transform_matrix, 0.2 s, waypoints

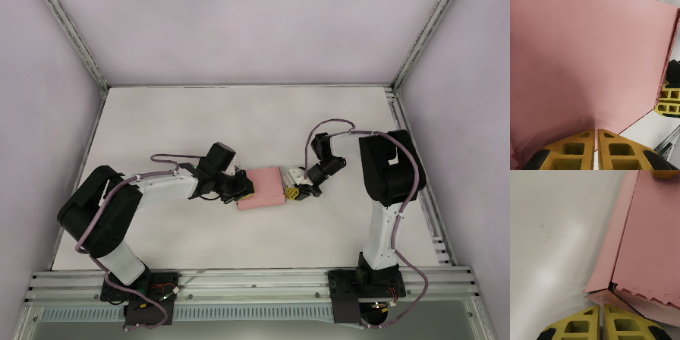R 260 -116 20, -34 71 -62, 91 42 -1, 0. L 260 4 52, 11 -66 -74, 13 -73 67, 0. Camera -112 -3 852, 49 -1 -87, -1 -100 0
right matrix: -0.253 0.907 -0.337 0.260 0.567 0.422 0.707 -0.116 0.783 -0.012 -0.621 0.020; gripper: 0.000
left matrix: 0.985 0.130 0.112 0.260 0.172 -0.728 -0.664 0.004 -0.004 0.673 -0.739 0.052; gripper: 0.000

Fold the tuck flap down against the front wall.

right matrix: -0.256 0.911 -0.324 0.263 0.565 0.413 0.714 -0.113 0.784 0.000 -0.620 0.024
left matrix: 0.985 0.139 0.101 0.258 0.171 -0.741 -0.650 0.006 -0.016 0.657 -0.754 0.046
